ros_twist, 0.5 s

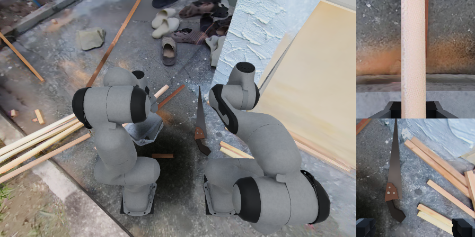R 327 -225 307, 0 -1 -100, 0 -100 1, 78. L 439 218 116, 0 0 -100, -65 -76 0, 22. Camera -193 34 1156, 47 -2 -88, 1 -100 2

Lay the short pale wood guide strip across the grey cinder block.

right_twist: {linear: {x: 0.000, y: 0.000, z: 0.000}, angular: {x: 0.00, y: 0.00, z: 0.00}}
right_gripper: {position: 0.078}
left_twist: {linear: {x: -0.002, y: -0.001, z: 0.000}, angular: {x: 0.00, y: -0.01, z: 0.00}}
left_gripper: {position: 0.050}
